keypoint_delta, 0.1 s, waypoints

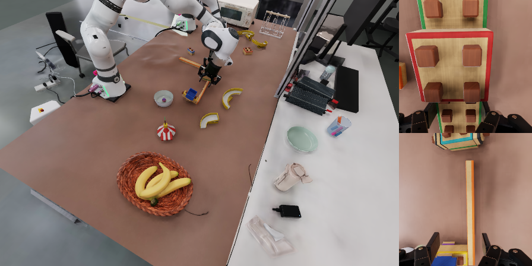R 84 742 934, -30 95 11, 89 32 -33, 63. L 141 836 1177, -10 96 -24, 93 0 -36, 64. Camera 851, 5 81 59, 100 -7 0

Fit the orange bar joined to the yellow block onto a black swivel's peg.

R512509510505501500497499503 L499500499463500515538500487
